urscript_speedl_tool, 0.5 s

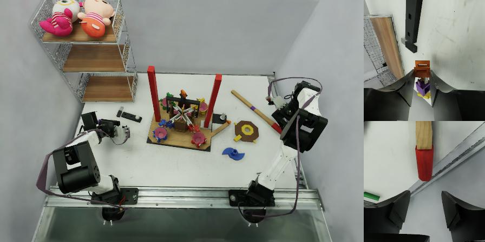R 564 879 496, 2 100 -2, 77 0 63, 60. L -335 900 508, 31 68 66, -3 70 -71, 27. Camera 953, 2 86 51, 100 -3 0

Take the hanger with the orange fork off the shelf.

speedl(in_tool([0.000, 0.000, 0.000, 0.00, 0.00, 0.00]), a=5) # right
rq_move(78) # right
speedl(in_tool([0.001, 0.029, 0.014, -0.01, 0.01, -0.01]), a=5) # left
rq_move(255) # left
